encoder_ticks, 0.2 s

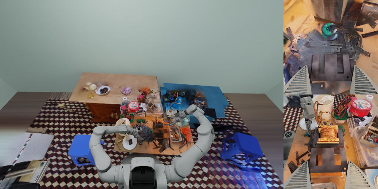R joints 61 -56 -151 -62 64 20 68, 530 -324 281, 4 57 -82, 100 -9 -2, 100. L joints -24 38 118 -96 -67 26 -4, 459 -3 36, 16 -45 -88, -94 -33 0, 113. Camera -69 18 1460, 65 -2 -76, -1 -100 2
2743,1406,333,1347,2776,2276,2824,100,1770,2484,3392,961,1285,2345,2006,113

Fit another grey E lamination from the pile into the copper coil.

2743,1406,333,1347,2776,2276,2824,96,1770,2484,3392,961,1285,2345,2006,109
